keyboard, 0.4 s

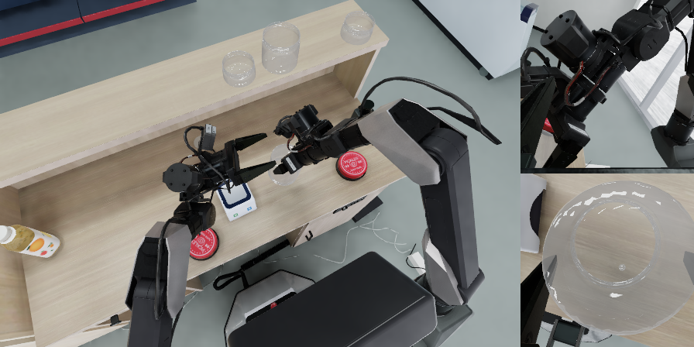R 81 724 365, -38 90 22, 73 15 66, 97. L 8 536 300, 91 -29 29, 13 -47 -87, 106. Camera 846, 0 91 41, 100 0 0

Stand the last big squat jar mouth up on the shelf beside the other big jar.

R> d8 r69 s7 k9 e1 j14 x41
